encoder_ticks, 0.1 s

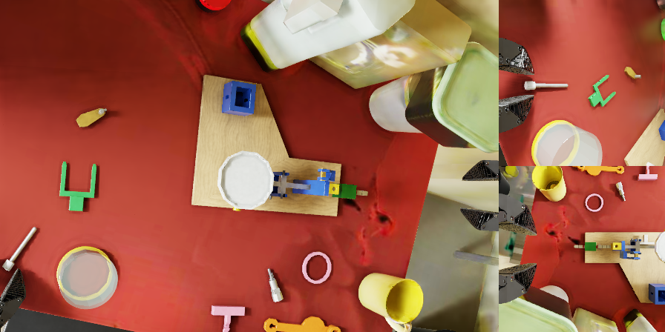R joints 46 -145 -39 -92 -47 19 64, 510 -230 251, -1 6 -100, 98 21 0, 38. L joints -104 138 -153 -138 40 21 1, 222 332 16, 64 -20 -74, -30 -95 0, 27. Camera 366 336 868, 12 -35 -93, 28 -89 37
2571,397,1608,998,1510,2270,2771,38,865,3616,311,475,2502,2288,2065,27

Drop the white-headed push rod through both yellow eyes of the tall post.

2571,397,1608,998,1510,2270,2771,39,865,3615,311,478,2503,2287,2064,0
